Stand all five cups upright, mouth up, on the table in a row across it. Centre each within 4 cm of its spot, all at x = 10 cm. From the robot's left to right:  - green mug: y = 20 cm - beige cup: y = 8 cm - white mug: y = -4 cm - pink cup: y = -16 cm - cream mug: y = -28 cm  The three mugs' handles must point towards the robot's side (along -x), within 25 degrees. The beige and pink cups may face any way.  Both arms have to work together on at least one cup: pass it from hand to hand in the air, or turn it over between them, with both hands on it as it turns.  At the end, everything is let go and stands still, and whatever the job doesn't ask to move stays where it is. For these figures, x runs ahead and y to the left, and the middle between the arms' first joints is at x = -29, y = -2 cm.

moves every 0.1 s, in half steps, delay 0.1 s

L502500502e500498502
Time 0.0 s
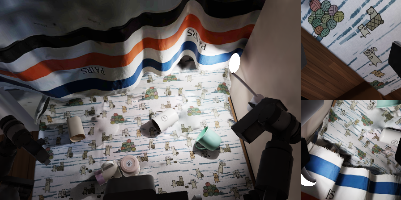C560 R577717359490580558424532443086e554642256 L372781339500600493581496442086e352750302

R496504498 L505502509500492502500e500496504
R496504498 L514502520502484502500e503490510
L523502531504478502500e505486515
L530502539506474503500e506482519
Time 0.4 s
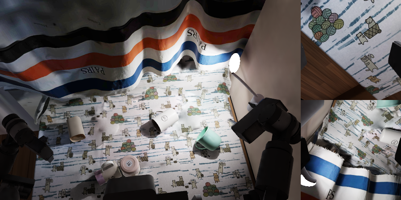C560 R577717359490581558424531443086e554642256 L377781345500600496589498454086e353748304

L536502544508470503500e508480521
L539502548508464503500e510476523
L541504553508462503500e509472525
L541504553510462503500e510472523
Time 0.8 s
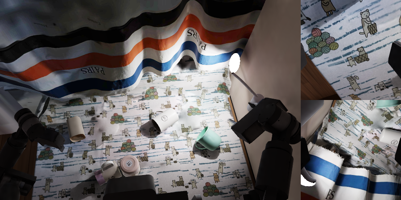C560 R577717359490581558424531443086e554642256 L386782354500600501597500477086e355743309

L539504552512462501500e512472523
L537506550512460501500e512470521
L533506550510460501500e512468521
L527504547510464501500e512470521
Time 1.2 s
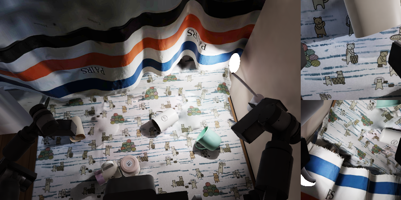C560 R577717359490581558424531443086e554642256 L396783366498600509600501508086e358737314

L522502540512468501500e512474517
L518502536510472501500e511476513
L513504530508478501500e509478513
L506502521506484501500e505486509
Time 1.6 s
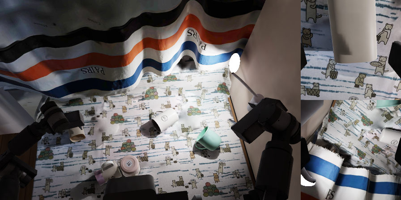C560 R577717359490581558424531443086e554642256 L402783374496599517596499529086e360732317

L499502512504490502500e504492504
L496502504e502496502
L494500501
L494500501
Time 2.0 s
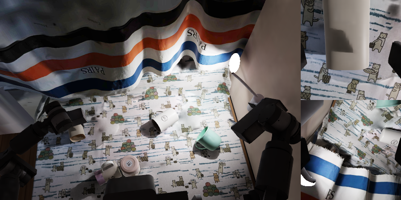C560 R577717359490581558424531443086e554642256 L402783375495598518594499533086e361730318

L494502499
L492502499
L492502499
L494502499
L494502499
L492502499
L492502499
L494502499
L494502499
L492502499
L492502499
L490512501498498502500
L492522503
L494526503e513532495
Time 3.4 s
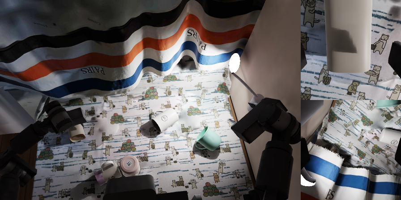C560 R577717359490581558424531443086e554642256 L401785376494598518594499534086e361732317

L496528504e515538493
L498530502
L496528504
L496524504
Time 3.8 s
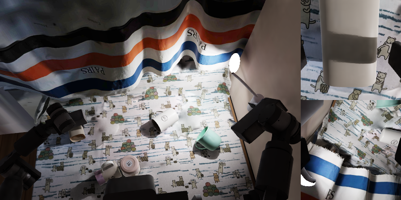C560 R577717359490581558424531443086e554642256 L401791377494598518594499534086e363737316

L496524504e513524493
L496526504e515528493
L498528502
L496528504
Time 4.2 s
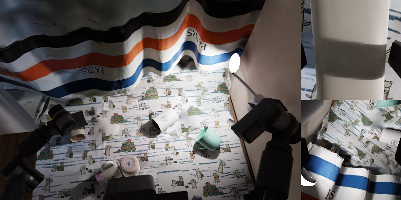C560 R577717359490581558424531443086e554642256 L400797378494598518594500534086e364741315

L496524504
L496516502
L498512500
L498506500498498500460e510512497
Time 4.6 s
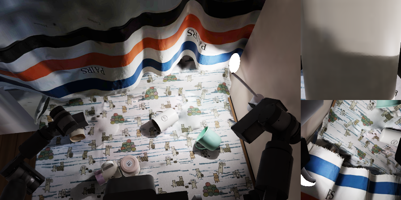C560 R577717359490581558424531443086e554642256 L400800379494598518594499534086e365743314

L496502500498498500460e508510497
L498502500500500500460
L498502500500500500460
L498502498500500502460
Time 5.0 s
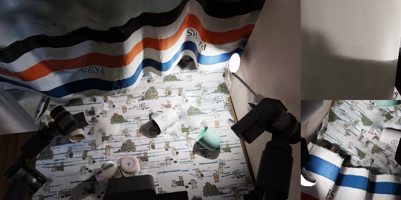C560 R577717359490581558424531443086e554642256 L400800379494598517594499534068e366744314

L498488498
L498476500
L498474500
L498474500
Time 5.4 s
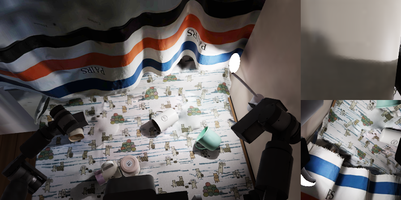C560 R577717359490581558424531443086e554642256 L400797378494598517594500534068e366742315

L498474500
L498472500
L498472500
L498472502
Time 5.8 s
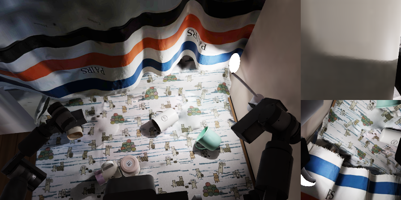C560 R577717359490581558424531443086e554642256 L400791378494598517594500534068e366740316

L498482500
L498494500
hold
hold
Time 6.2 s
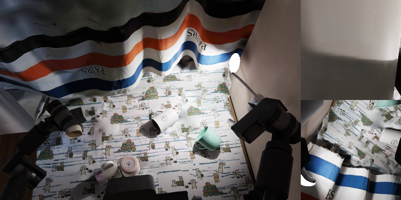C560 R577717359490581558424531443086e554642256 L400789378495598517594499534068e366739317

hold
L507504495497498494490e498502498
L536514482492490479490e496508496
L570520469484482464490e497512494
L595516458477476451490e497516492
L607500455474472443490e495520487
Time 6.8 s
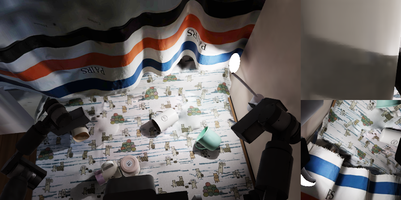C560 R577717359490581558424531443086e554642256 L414791372518598507586481547068e366740316

L609484457470472443490e497520488
L598472464469474449490e499516490
L575468474476478459490e497514492
L544476484484486476490e499510494
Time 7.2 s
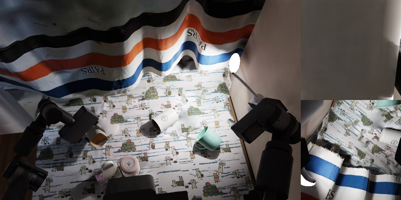C560 R577717359490581558424531443086e554642256 L435786364554584494563464569068e365744314

L515492493493496491490e500504498
hold
hold
hold
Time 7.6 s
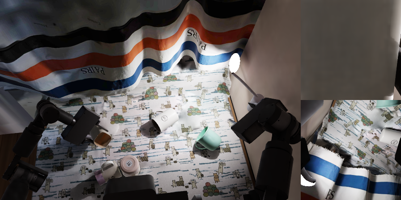C560 R577717359490581558424531443086e554642256 L437785364557582493561464571068e365747312

hold
L513504489493496491490e501512494
L548512469473484469490e507542475
L578512450447468446490e513574453
L582502450433458433490e517590433
L564494468429454430490e518588421
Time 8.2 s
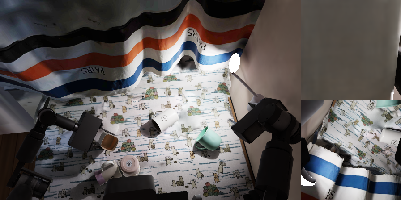C560 R577717359490581558424531443086e554642256 L451786355585551485531476592068e367757304

L535490488438458441490e518572427
L514494497460472464490e511544451
L504500498485490488490e504516480
hold
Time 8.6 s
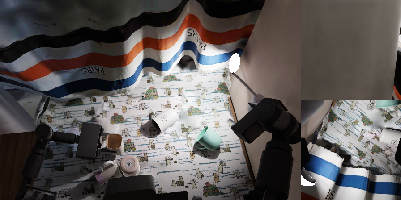C560 R577717359490581558424531443086e554642256 L456785354598521493507501600068e370768293

hold
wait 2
L500512500
L500524502
L502528502
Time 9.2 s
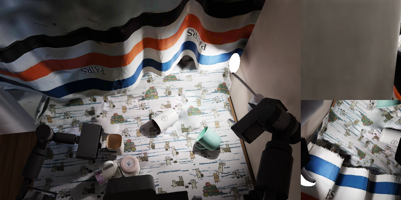C560 R577717359490581558424531443086e554642256 L456787354598521493507501600068e370769293

L502526502
L502518500
L500512500
L500506500500500500519
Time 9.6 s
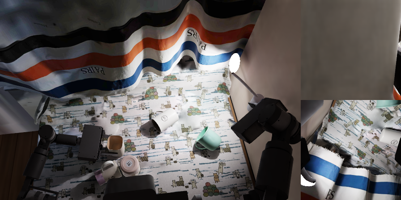C560 R577717359490581558424531443086e554642256 L456791354598521493507501600071e371769294

L500502500500500500519
L500500500500500500512
hold
hold
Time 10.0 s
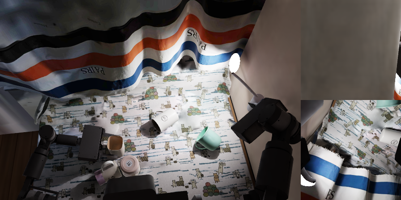C560 R577717359490581558424531443086e554642256 L456792354598521493507501600086e371769294

hold
L490492501
L480486502
L478484502
L478484502
L478486502
